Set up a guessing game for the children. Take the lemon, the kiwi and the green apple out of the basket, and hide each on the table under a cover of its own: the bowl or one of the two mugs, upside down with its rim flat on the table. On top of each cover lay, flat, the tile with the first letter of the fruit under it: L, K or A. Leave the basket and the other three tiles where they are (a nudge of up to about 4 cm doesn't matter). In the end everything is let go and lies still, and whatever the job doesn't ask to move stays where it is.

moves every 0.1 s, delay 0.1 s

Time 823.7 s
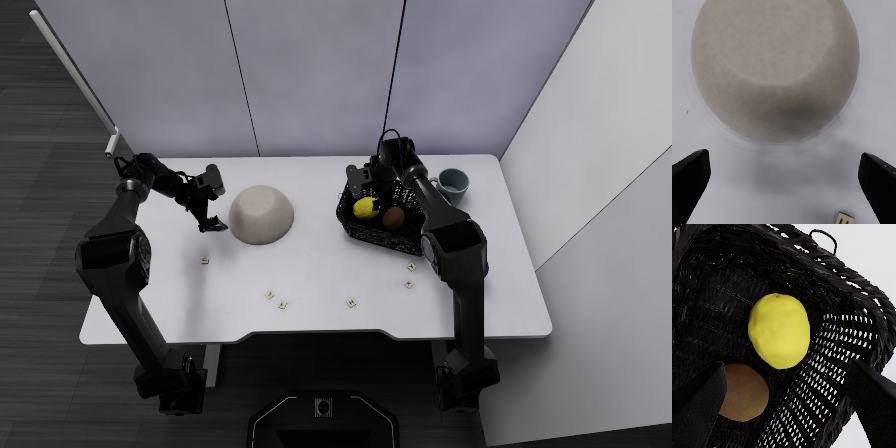C558 R524708398482597517480480596077 L425710391538590520537505407099

R498527505496492497500
R497535506496493497500
R496539507497494497500
R496539508498496499500
R495537509
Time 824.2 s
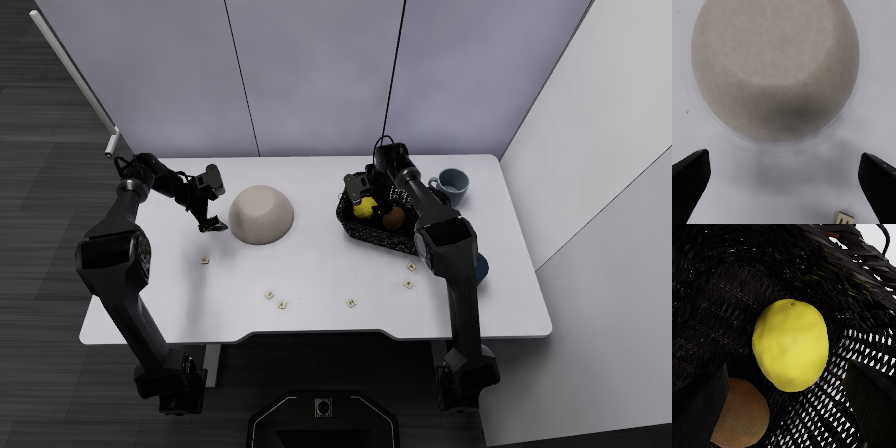C558 R524721399485598509471487595076 L425710391538590520537505407099

R496530510
R496526509
R497520506
R498515504
R499510502
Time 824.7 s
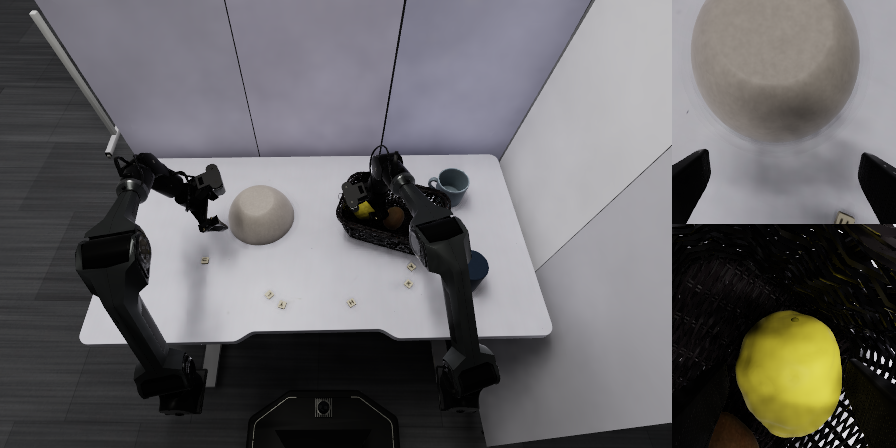C558 R523729401484598509471486595076 L425710391538590520537505407099

R499507502
R499506502
R499506502
R499506502501500500492
R499504502501500500492
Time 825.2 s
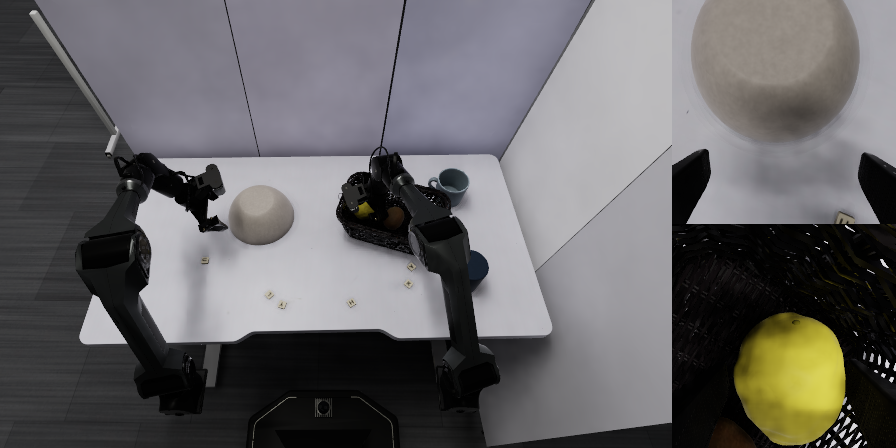C558 R523730401484598510470486594073 L425710391538590520537505407099

R499503501501500500485
R500502500500500499485
R501501499500500499485
R501501499500500500485
R501501500500500499485
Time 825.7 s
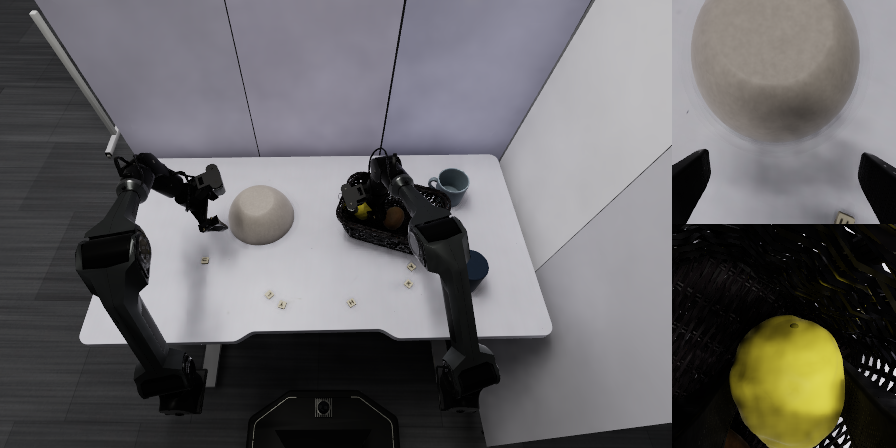C558 R522731402484598510470485594060 L425710391538590520537505407099

R501501500500500499492
R501500500500500500492
R500500499499500500492
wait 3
R500494500
R501488499501500500490
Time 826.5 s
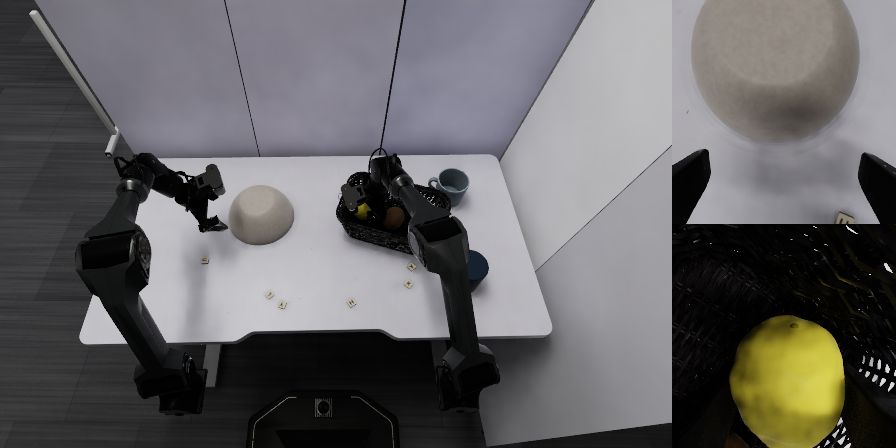C558 R522731402484598510470485594060 L425710391538590520537505407099

R502476498502500501490
R502463497504501501490
R501448494505501502490
R499439492506501502490
R492438485506500502490
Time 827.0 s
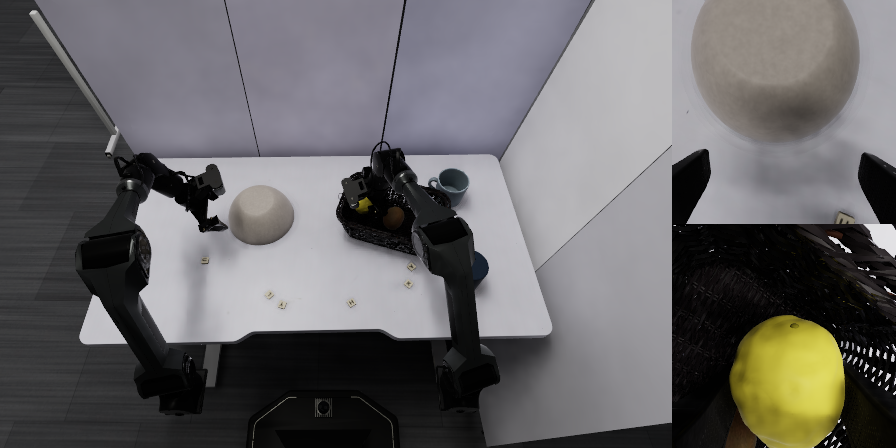C558 R522718401482597515471481594060 L425710391538590520537505407099

R484439480506499502490
R471447472505497503490
R462455466505496503490
R454470460502495502490
R449481457501494501490
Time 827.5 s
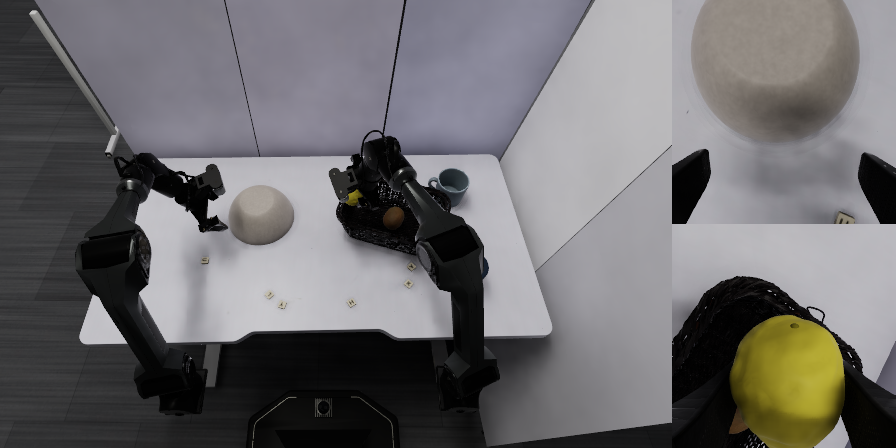C558 R511700392479596520467474591060 L425710391538590520537505407099

R448498456498494500490
R449510456496494498490
R453524460495495497490
R456535463494495496490
R463546470494496496490
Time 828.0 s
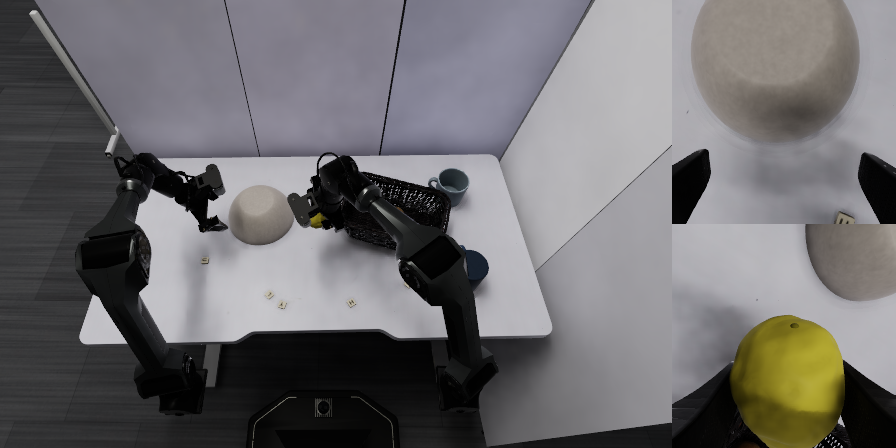C558 R487704372479597512456479587060 L425710391538590520537505407099

R467551476495497497490
R475550484497498498490
R482547490
R490539497
R495532501
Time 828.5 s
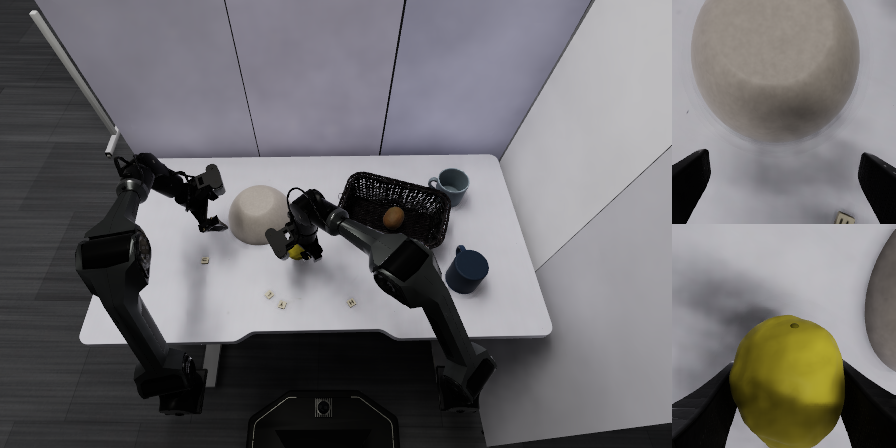C558 R477723364483598505451487586060 L425710391538590520537505407099

R497523503
R498516503
R499509503
R500505503
R500502503
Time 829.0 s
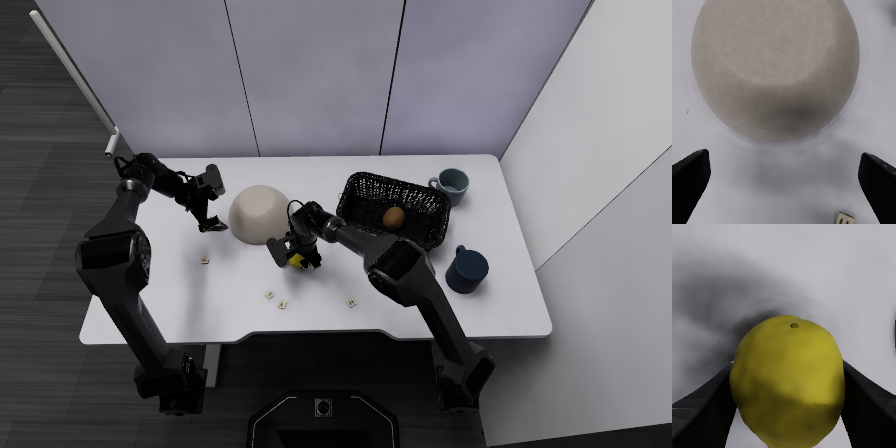C558 R476732364483598506451486586060 L425710391538590520537505407099

R500501502
R500501502
hold
R501501502500500500525
R501501501500500500525
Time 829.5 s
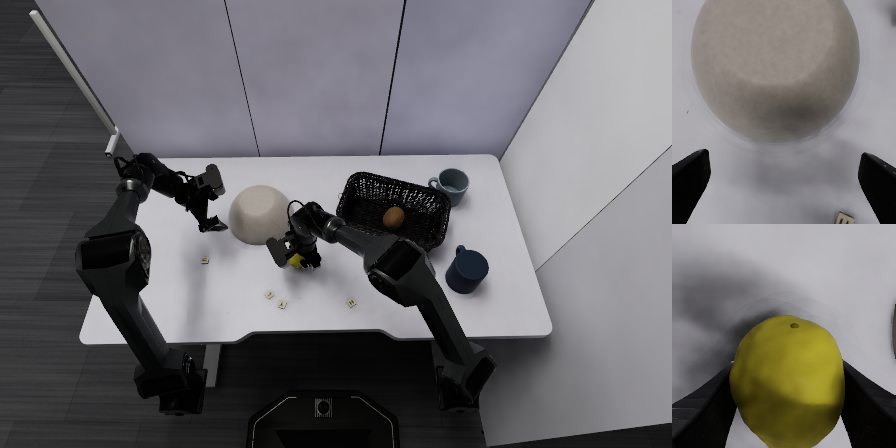C558 R476732364482598507452486586067 L425710391538590520537505407099

R500500500500499500516
hold
hold
hold
hold
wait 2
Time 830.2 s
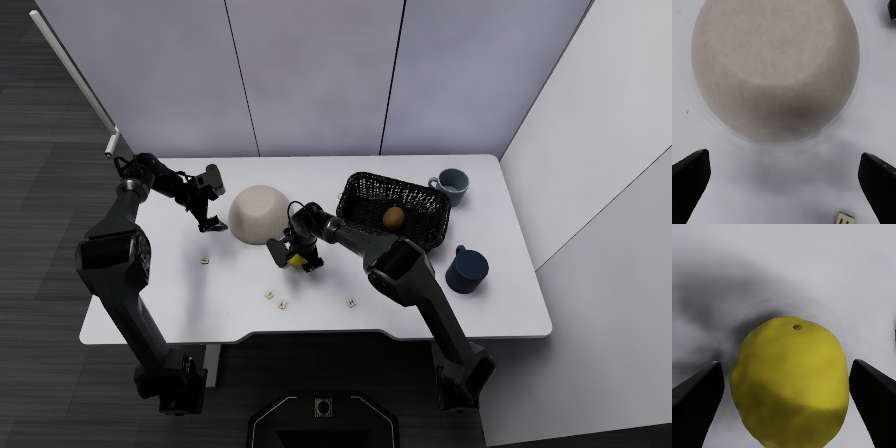C558 R476733364483598506451486586083 L425710391538590520537505407099

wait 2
R501494500
R502489499
R504477499
R505466499500501501500
R505457505498505503508
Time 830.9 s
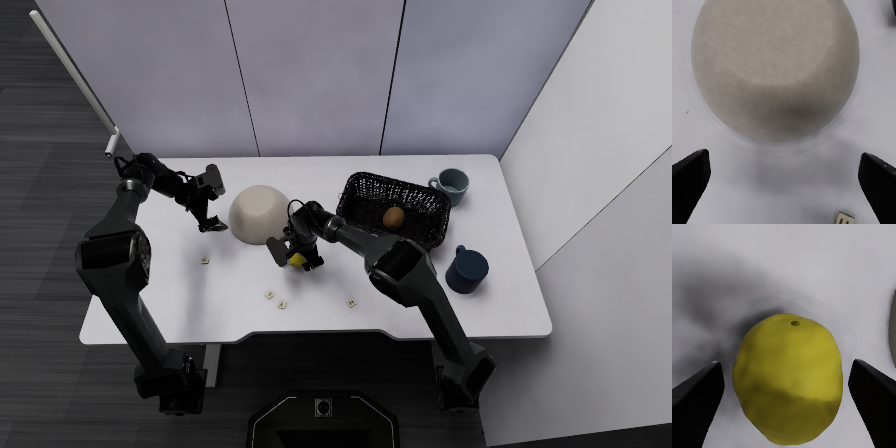C558 R477728364482598507451485586083 L425710391538590520537505407099

R504452511497508506508
R501456522494514510509
R497462528491519514506
R494472535489523517507
R492483538488524519505
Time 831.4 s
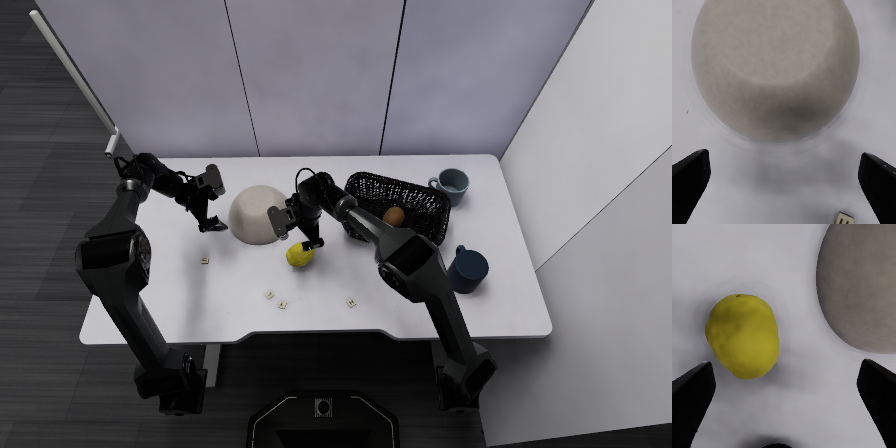C558 R476710375469595506470484594096 L425710391538590520537505407099

R490494540487525519500
R489498541487525519500
R489502536487523517500
R491504532487520516500
R493504523489515512500
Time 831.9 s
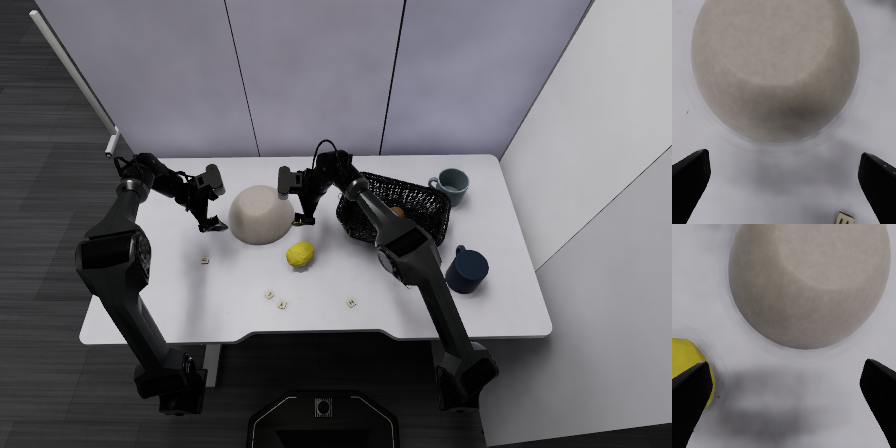C558 R472709393448585508505494600098 L425710391538590520537505407099

R495504516491511509500
R497502507494506505500
R498500501496503502500
hold
hold
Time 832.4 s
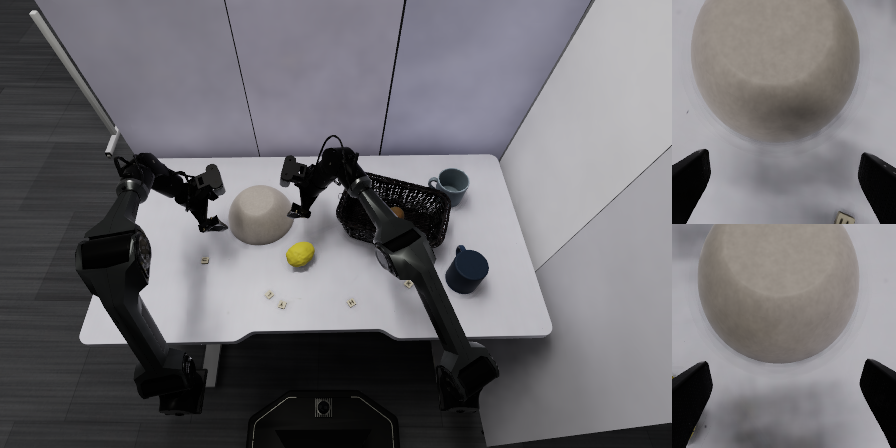C558 R470710397443582507514501599098 L425710391538590520537505407099

hold
hold
hold
hold
hold
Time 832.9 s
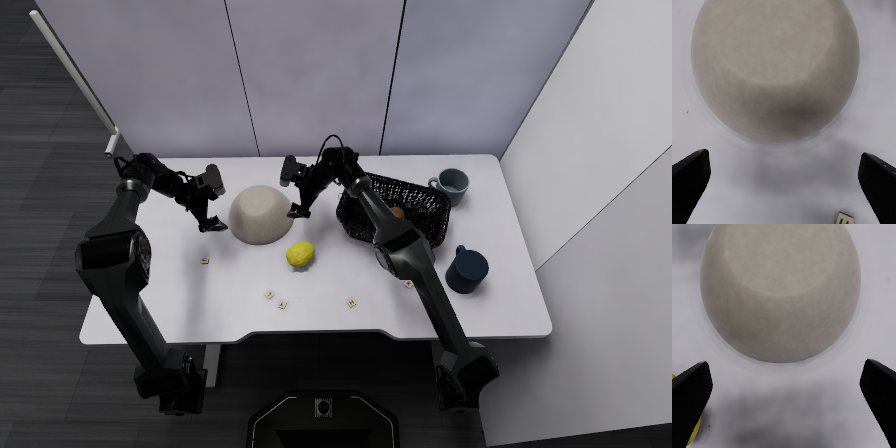C558 R470710397443582507515502599098 L425710391538590520537505407099

hold
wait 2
R499507500 L499507501
R499514500 L499513503
R498529501 L498528507499500500500
R496538501 L498540510
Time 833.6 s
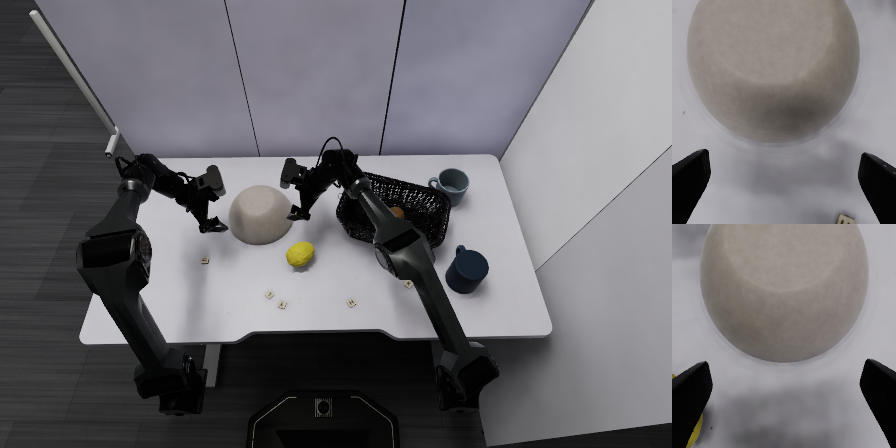C558 R470714396443582505515505599098 L425712391538591519536504407099

R494541502503499501500 L499546510498500500500
R492540502504499502500 L500547508
R492533502503499501500 L501538505
R493529501 L502530503
R495520500 L502519502
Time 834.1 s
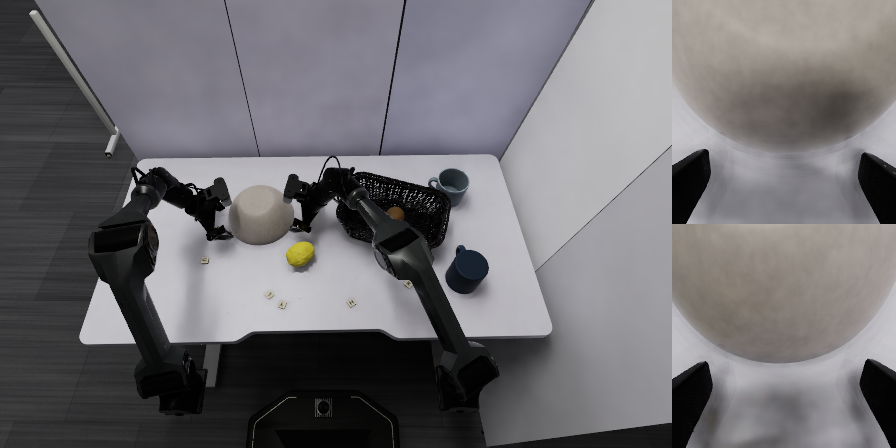C558 R470731397443582506516504599098 L424730394538591517536502407099

R495512499 L502512501
R496506499 L502507499
R496503498 L502504499
R497502498 L502503499
R497502498 L502503499
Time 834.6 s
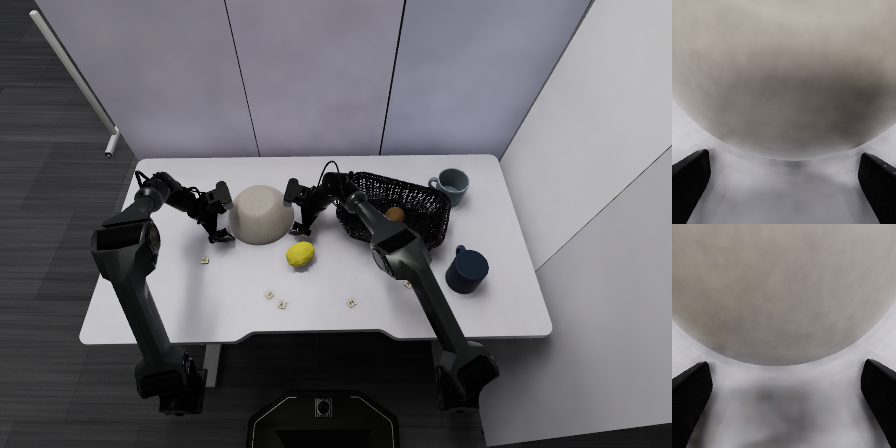C558 R470734397443582506516504599098 L424733395538591518537503407099

R497502498 L502503499
R497502498 L502503499
R497502498 L501502499
R498501498 L501502499
R499501498
hold
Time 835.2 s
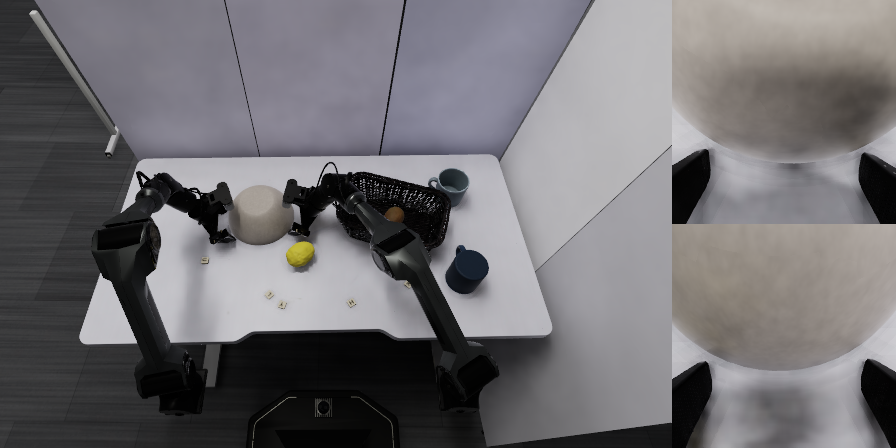C558 R469734397443582507516503599098 L425733395538591518536503407099

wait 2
R498502499 L502500501
R495502500 L505501502
R491501500 L508501503
R490501501 L510500504
R488498499501500501500 L513499502499501498500
R484495497501500503500 L518498500499502497500
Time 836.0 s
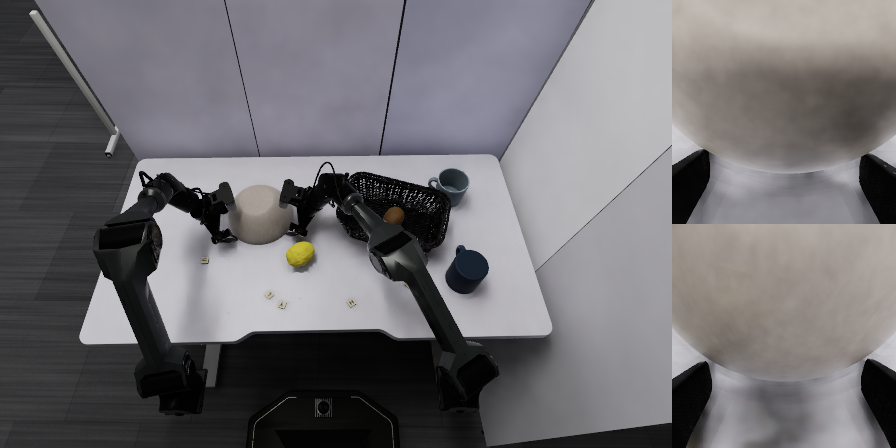C558 R467734397443582506514503599099 L426734395538591518536503407099

R476489492502499505500 L526496496497503495500
R467483488503498507500 L535495493496504494500
R460478485503498508500 L542492490495506492500
R453473481504497510500 L548490488494507491500
R452469480504497510500 L549486487494507491500
R452465478504497511500 L551482486494507490500
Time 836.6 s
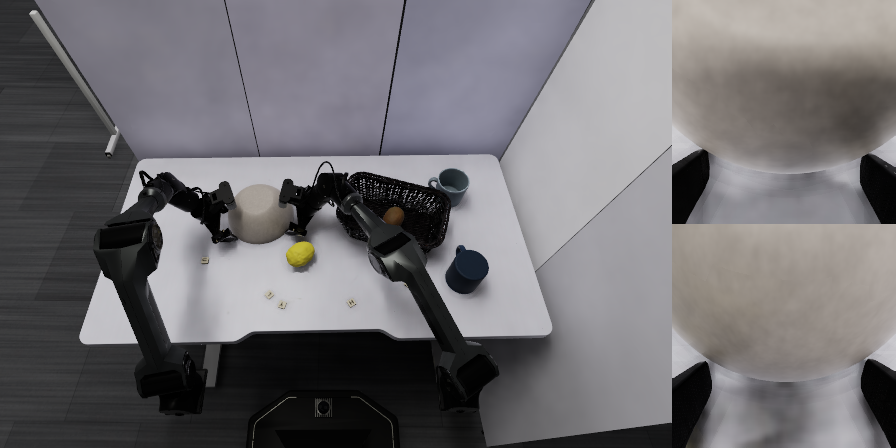C558 R466734398443582507514502599099 L426734395538591518537503407100

R452458478504497511500 L550475486494507490500
R452452478503497511500 L550468487495507490500
R452442477503496512500 L550458488495507491500
R452435477503496512500 L550451488496507491500
R454433474503496512500 L551448486496507490500
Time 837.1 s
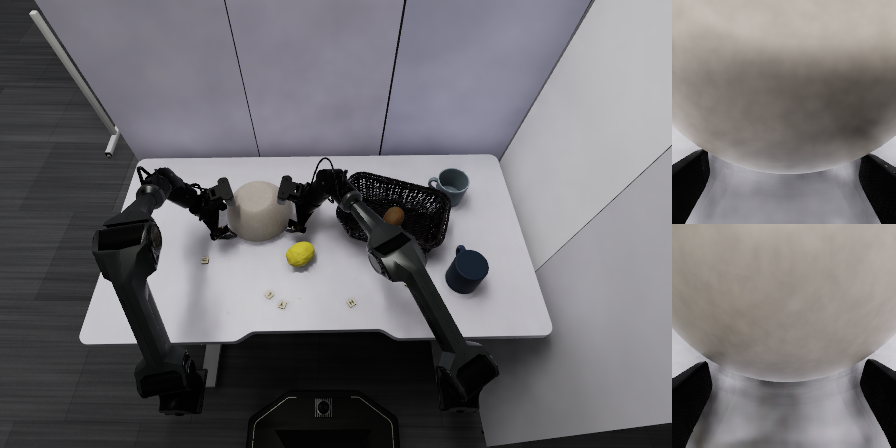C558 R466728398443582507514501599099 L425727396537591518537503407100

R456433472503497512500 L552448486496508490500
R465438466502499512500 L558451479497509490500
R474441460502500511500 L563453473497509490500
R485450454503502511500 L570461463497510491500
R492458451503503511500 L573469456496511491500
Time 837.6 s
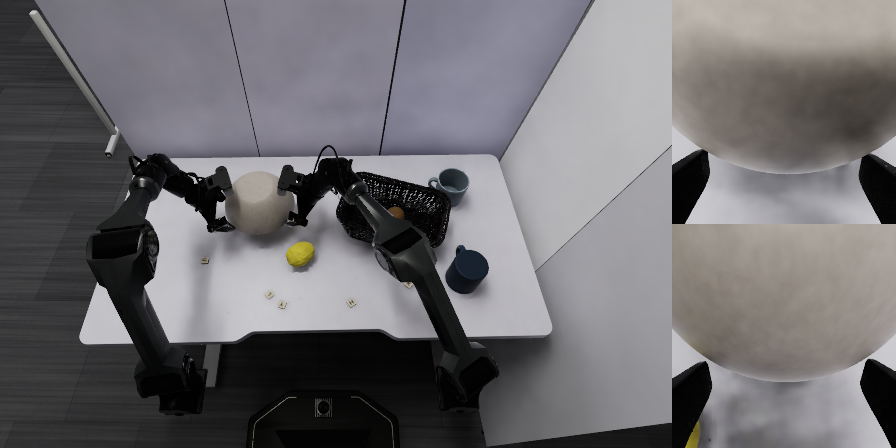C558 R471714392445583509518501598099 L430714391538591516534503406100

R497467450503504511500 L575477453496511491500
R500471453504504510500 L575482453497511491500
R502473455505504510500 L573483454498510491500
R503473458506504510500 L572484454498510491500
R504473460506504510500 L571483455499510491500
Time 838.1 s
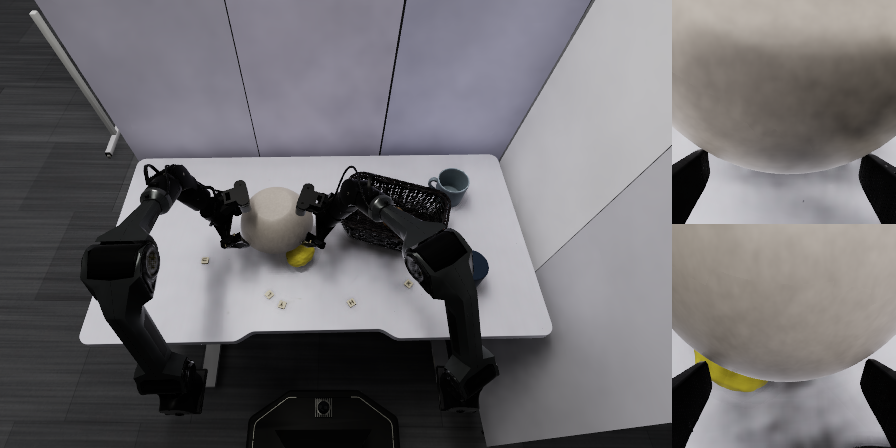C558 R485713373446583512526504596099 L444712376538592511526501403100

R505474463506504509500 L570484456499510491500
R499473471506503509500 L562484463499508490500
R493473480506502509500 L556484469498507490500
R484473490506501509500 L547483478498506490500
R478472497506500509500 L541483484498504491500
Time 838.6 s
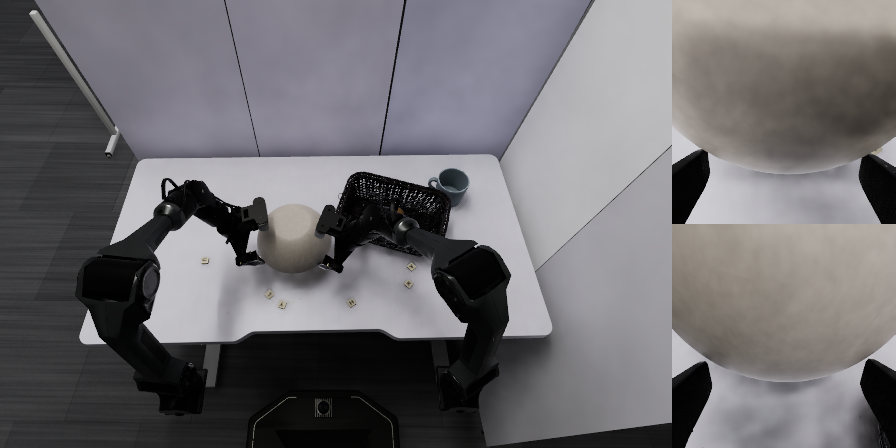C558 R495713361446583515532504595099 L454712366538592509520501402100

R474472501506499508500 L537483487498504491500
R473472502506498508500 L537483487499504491500
R473473502506498508500 L536483487498504491500
R473473502506499508500 L536483487498504491500
R473473502506499508500 L537483487498504491500
R473473502506498508500 L536483487498504491500
R473477501506498508500 L537488487498504491500
R473482501505498508500 L537493487498504491500
R473492500505497508500 L537503486497504491500
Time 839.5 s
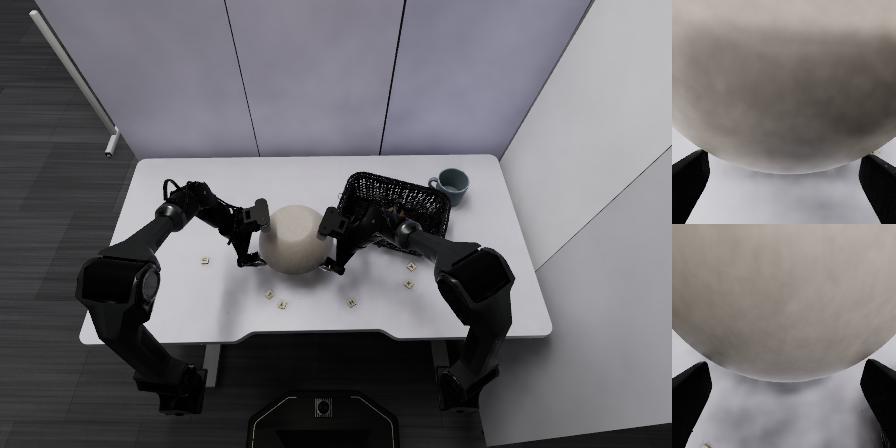C558 R495713361446582516532503595099 L454713366538592509520502402100

R473502499503497507500 L537511485497504491500
R473509497502496507500 L537517485496505491500
R472510496501496507500 L538518485496506491500
R472501496502496508500 L538509486497506491500
R471497496502496508500 L538505485497506491500
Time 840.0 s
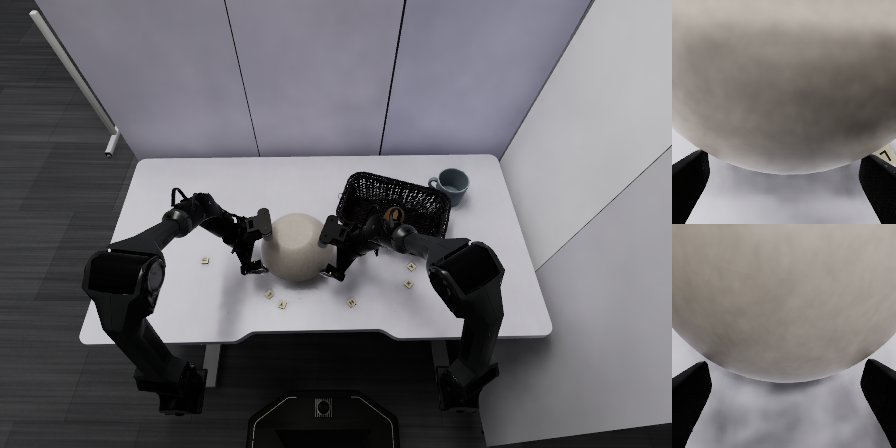C558 R495723360445582516531503595100 L455723365538592509521501402100

R470495495501495508500 L538503484496506491500
R470494494501495508500 L538502484496506491500
R469492492500495508500 L538501483495507490500
R469490492500494508500 L538499482495507490500
R468487491500494508500 L538496481495507491500
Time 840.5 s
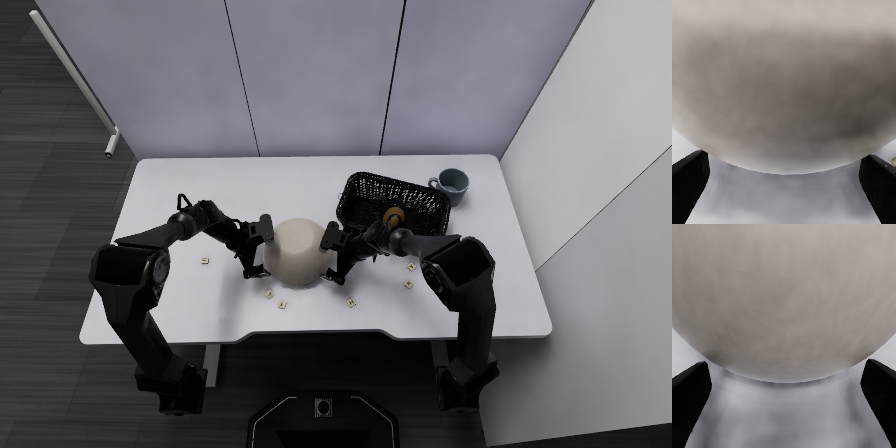C558 R495729361445582517532502595100 L455729366539592510521502402100

R467486490499494509500 L538495480495506491500
R466486489499493509500 L538496480494507491500
R466485489499493509500 L538495479494507491500
R466484489499493509500 L538493479494507491500
R466482488499493509500 L538492479494507491500
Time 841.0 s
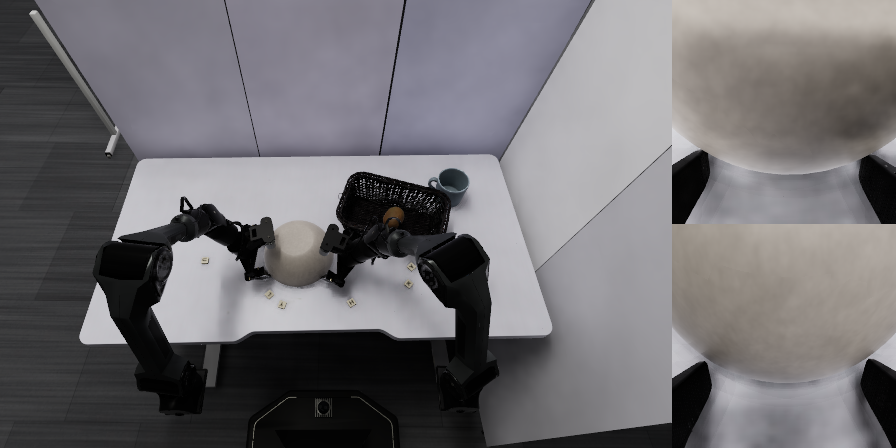C558 R495732361444581517532502595100 L455732366539592510521502402100

R466481488499493509500 L538490479494507491500
R466480488499493509500 L538489479494507491500
R466479488499493509500 L538488478494507491500
R466478487498493509500 L538488478493507491500
R466478487498493509500 L538488478493507491500
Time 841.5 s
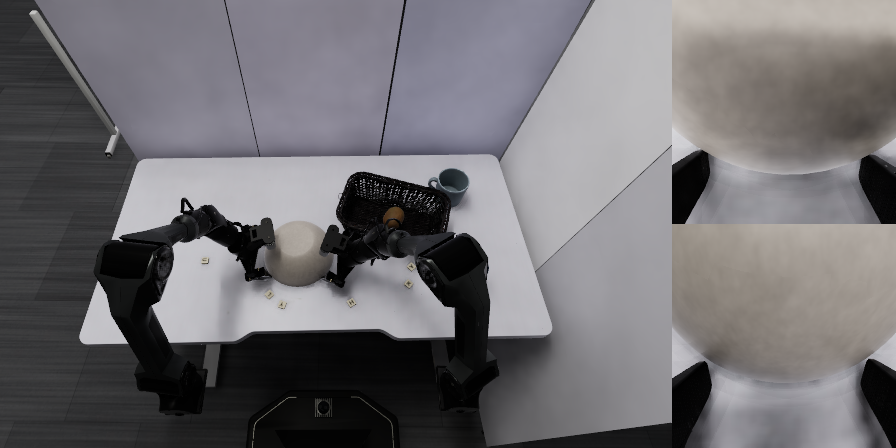C558 R495733361444581517532501595100 L455733366539591511521503402100

R466478487498493509500 L538488478493507491500
R466478487498493509500 L538488478493507491500
R466478487498493509500 L538488478493507491500
R468481488498493508500 L536489480494507491500
R471483489499494508500 L534490482495506492500
R477488492499496506500 L528493486496505494500
R483493494499497504500 L522495490497504495500
R489497496499498503500 L516497493499503496500
R495501497499499501500 L510499497500502498500
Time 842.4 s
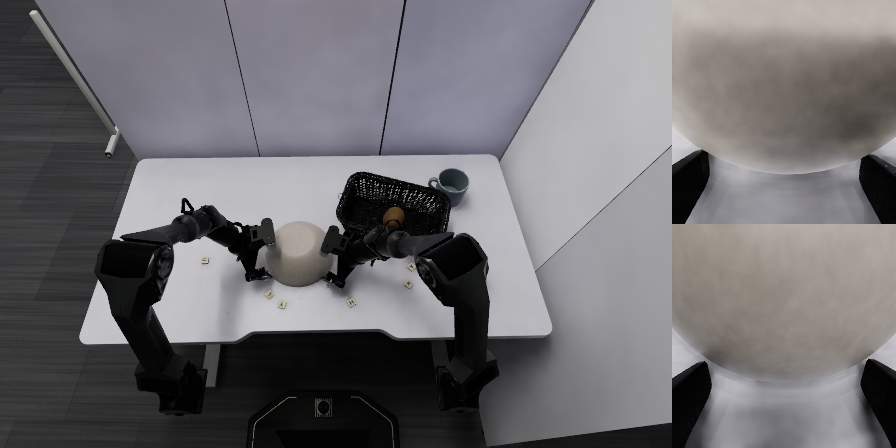C558 R496734361445582517533502595100 L455733366540591511520503402100

R501499497500499501500 L504498497
R506499497500500500500 L498497497500500499500
R508498496 L496496496
R509496497 L493496496
R506488499 L494489497
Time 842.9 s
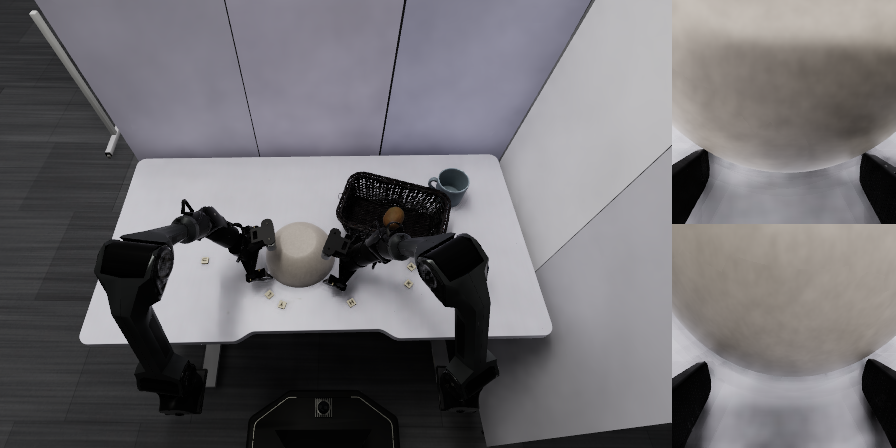C558 R497734359445582517532502595100 L455733366540591511520503402100

R505481502 L495482498
R505464502 L494468498
R506451501 L493458498
R508440503499503501500 L491450499
R510435505498506500500 L491448499
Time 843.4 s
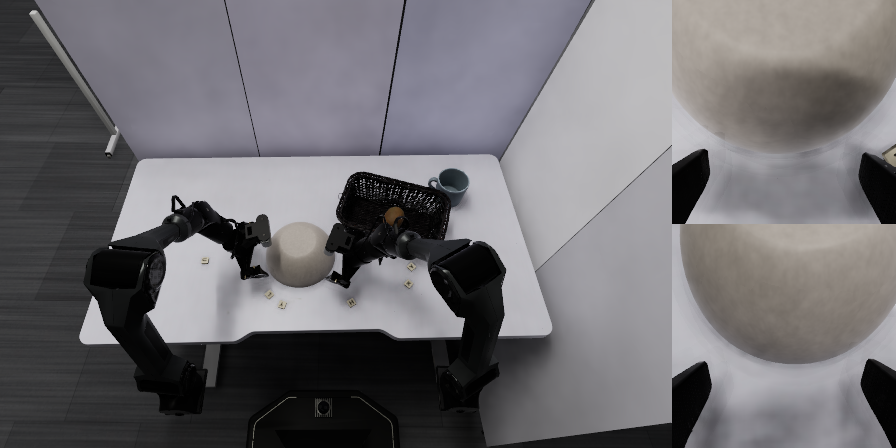C558 R499721358444581517532502595100 L454722365542590511519503402100

R514444510495513499492 L491458498
R517455514493518499492 L492467498
R520470519490525498490 L494480499
R522480523489530498493 L495488500
R523486525489533498492 L496493500
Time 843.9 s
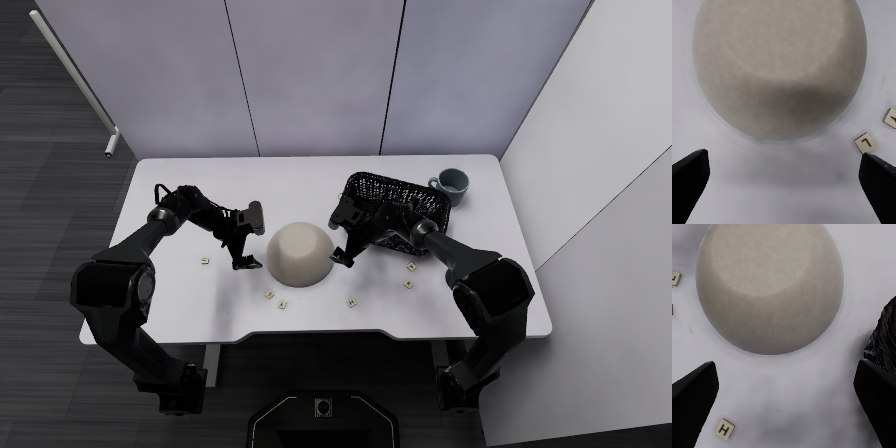C558 R504705363451585520554512583087 L452712364542590510518502402100

R524489527489535498495 L496494501
R525492527490535497493 L496494501
R526495527490535496495 L497495501
R528498527491535496493 L498497501
R529499527491536496495 L499498501
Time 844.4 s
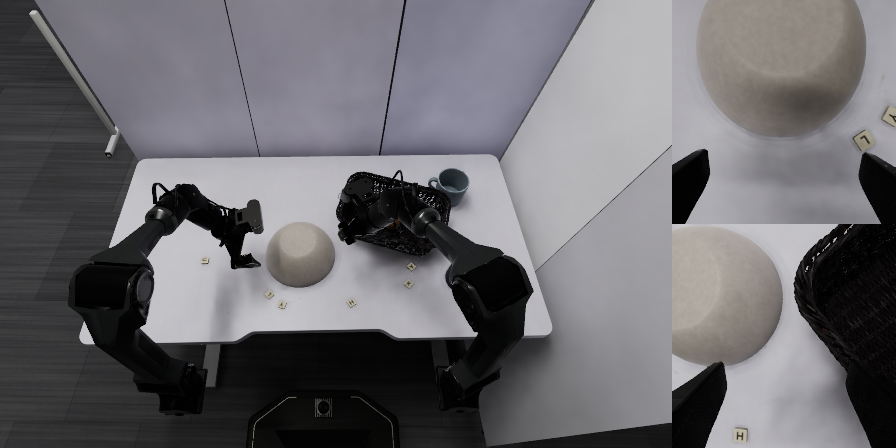C558 R512702373465590528586519547077 L451710364541591511519503402100

R529500527492536496494
R530500527493536496495
R530500526494536496500
R531501526494536496500
R532501526495537496500
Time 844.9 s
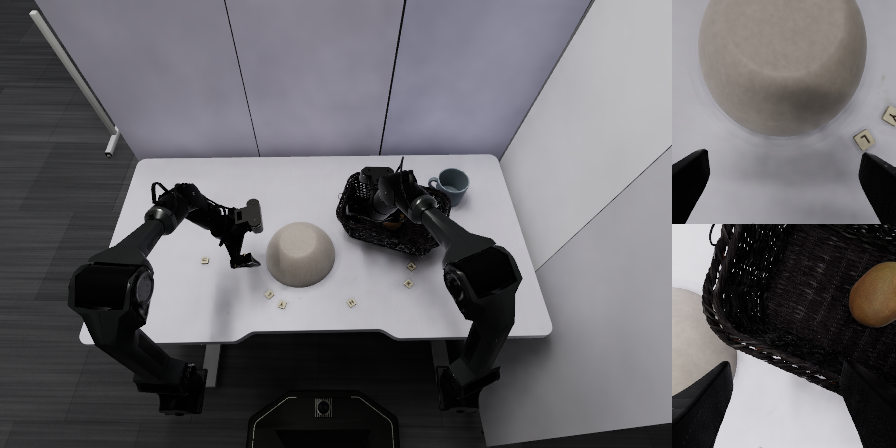C558 R522703383484594530599517499071 L451710365541591511519503402100

R533502525496537496500
R534503525497537496500
R534503524497537495500
R532503522498534496500
R530503519499530496500
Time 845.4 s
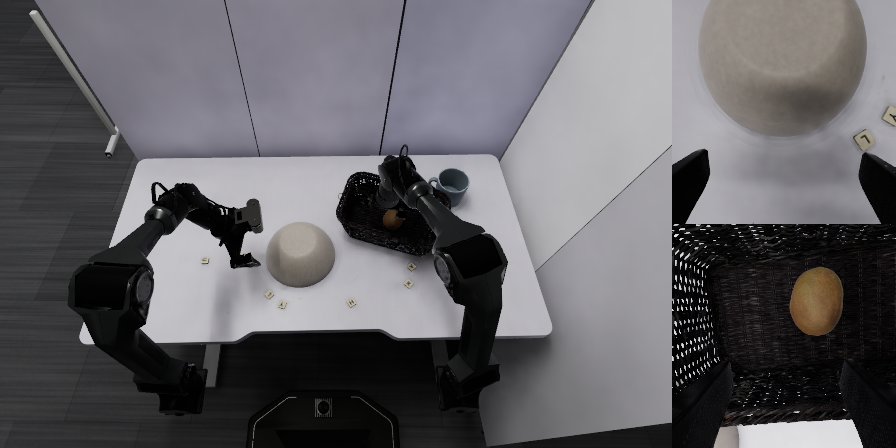C558 R534706392503596527587510451071 L451710365541591511519503402100

R524502515500523497500
R519501512500517497500
R514499509500511497500
R511498506500506498500
R509498504501504498500
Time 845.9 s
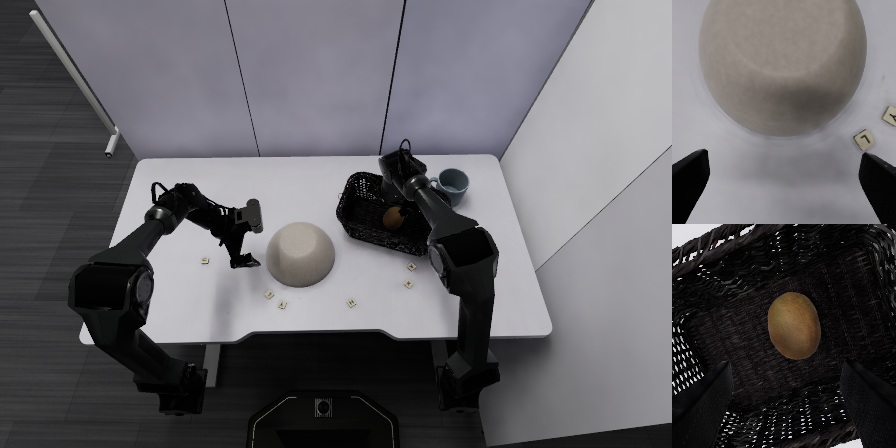C558 R539707395511596524575508435071 L451710365541591511519503402100

R508498504501503499500
R508498504
R508498503
R507498503
R504498503
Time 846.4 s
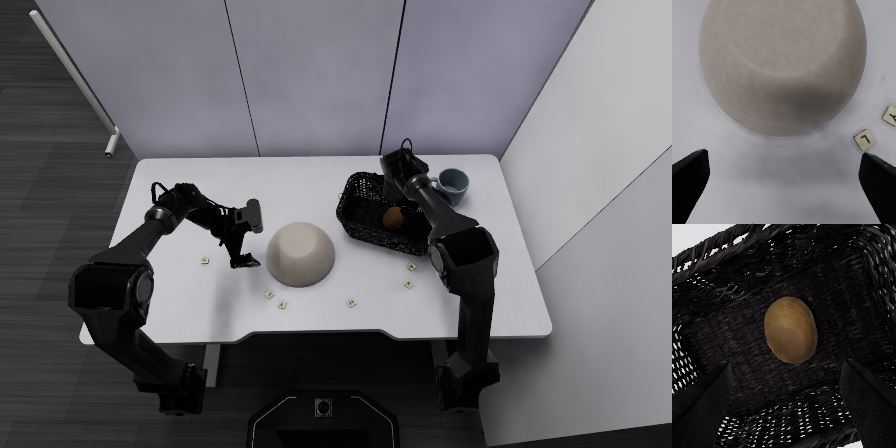C558 R541707396512596525574508433071 L451710365541591511519503402100

R502498502
hold
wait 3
R500505501500497499500
R501510501499496499500
R503520503499493498500
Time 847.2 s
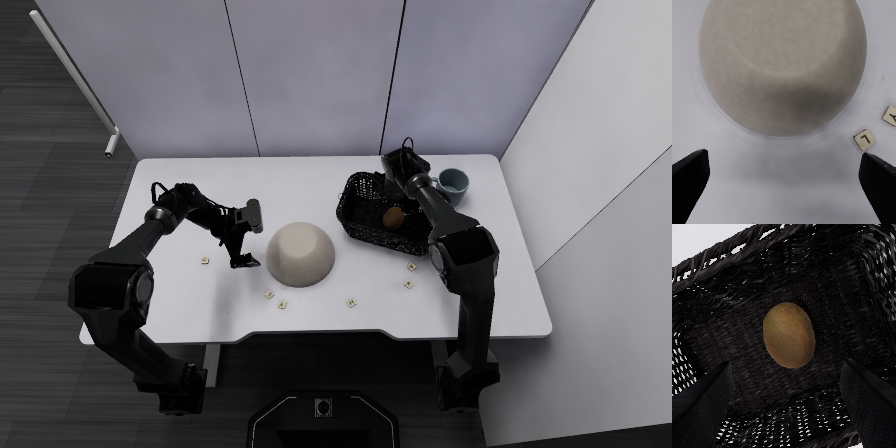C558 R542707396513596525574508433071 L451710365541591511519503402100

R504529504499491498500
R503536505500492498500
R502539506500494499500
R501538505500496499500
R500536505501497500500
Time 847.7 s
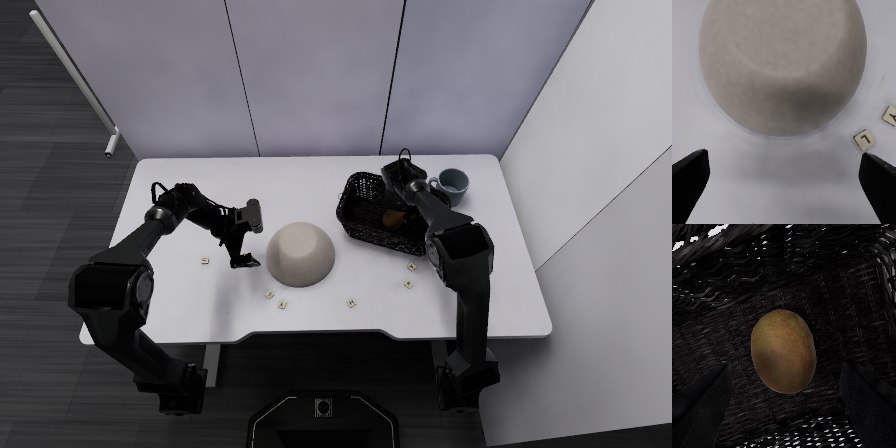C558 R543721397513596523579504439071 L451710365541591511519503402100

R500530504
R499524504
R499516503
R499510502
R500506501
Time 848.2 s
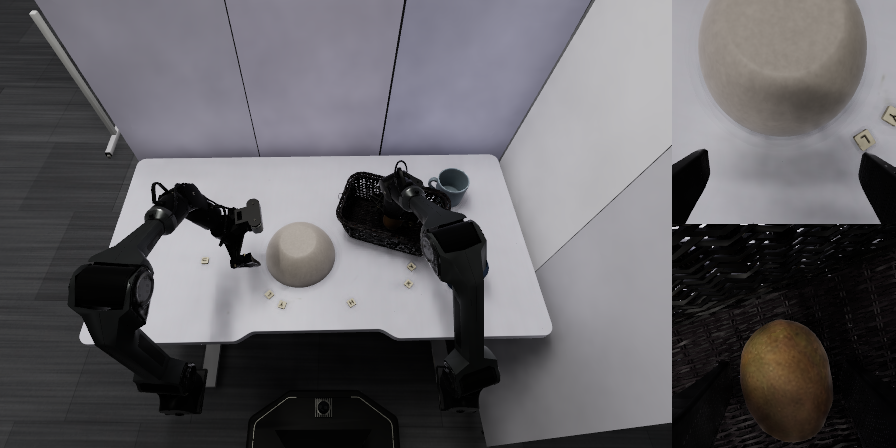C558 R543730398513596524580504440071 L451710365541591511519503402100

R500503500
R500503500
R499502500
R499502500500500501492
R499502500500500500492
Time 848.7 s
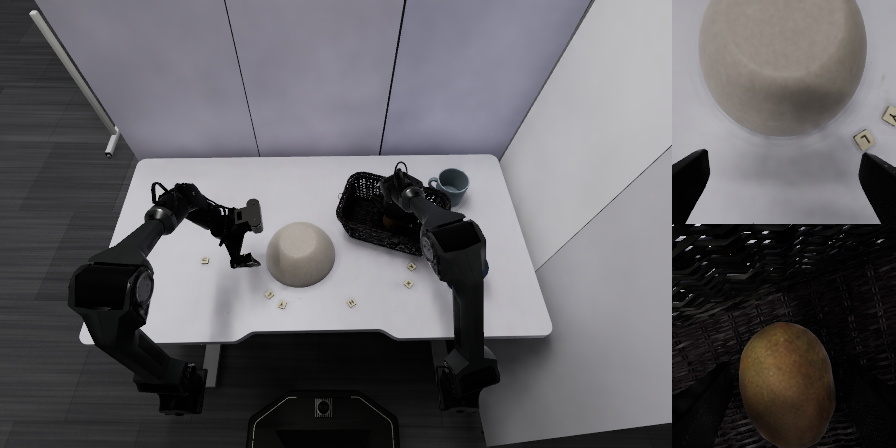C558 R543730399513596524580504441067 L451710365541591511519503402100

R500501499500500500485
R500501499500500500485
R499500500500500500485
R499499500500500500485
R500499500500500500485
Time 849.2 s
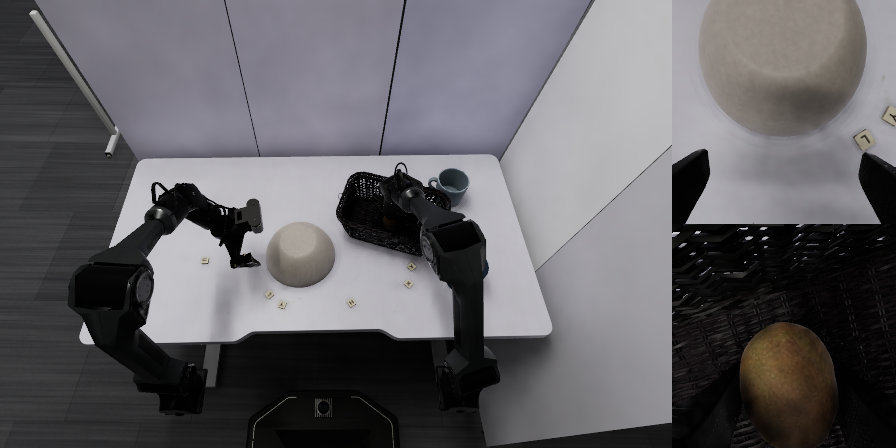C558 R544731398513596524580504440053 L451710365541591511519503402100

R499499500500500500485
R499499500500500500492
R499499500500500500492
R500499500500500500492
hold
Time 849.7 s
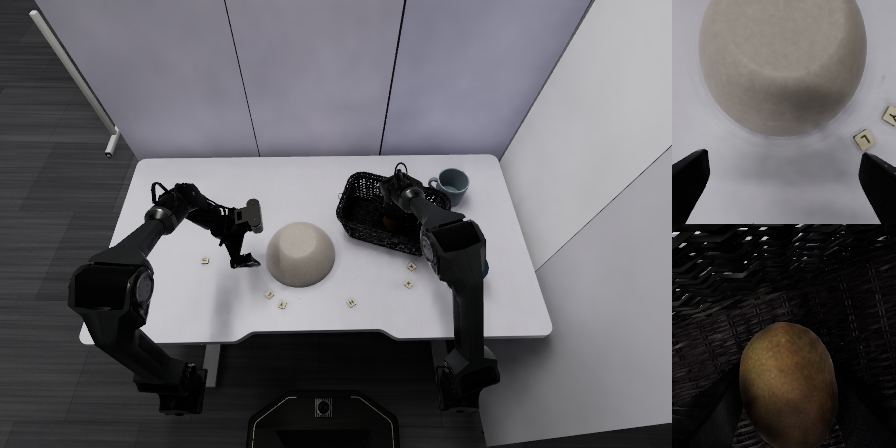C558 R544731399513596524580504440052 L451710365541591511519503402100

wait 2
R499494500
R499488499
R499475499
R499463498
R497448496501499501490
R495439494
R492435488503498502490
